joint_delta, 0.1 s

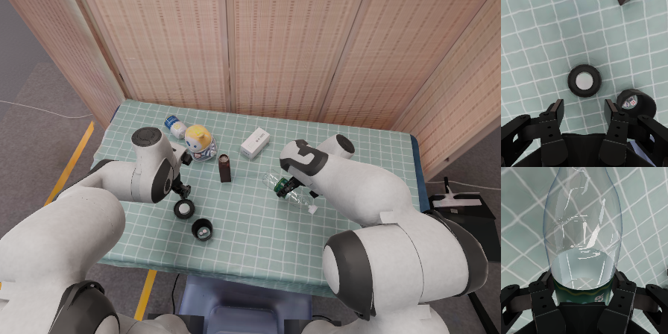R joints 20 12 -13 -134 42 139 61, 495 -132 99, -3 40 -92, -73 62 30, 61. L joints -14 -10 15 -148 4 138 -26, 433 251 173, 0 0 -100, -37 -93 0, 49. Camera 63 7 1041, 48 -1 -88, 3 -100 2

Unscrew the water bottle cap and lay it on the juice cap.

R511482500485525509579460 L500500500500500500500500
